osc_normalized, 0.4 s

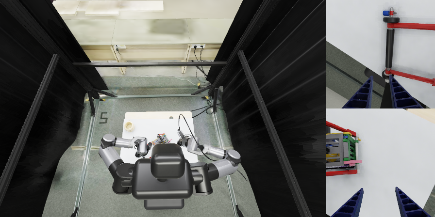R 284 -178 200, 38 23 -90, 50 -87 -2, 53. L 159 193 118, -13 19 -97, 54 -81 -23, 28. Camera 40 -1 1440, 42 -1 -91, -2 -100 1

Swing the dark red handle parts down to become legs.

[0.006, 0.297, 0.038, -0.021, 0.037, 0.005, 0.15, 0.197, 0.168, 0.154, -0.047, -0.034, 0.028, 0.46]
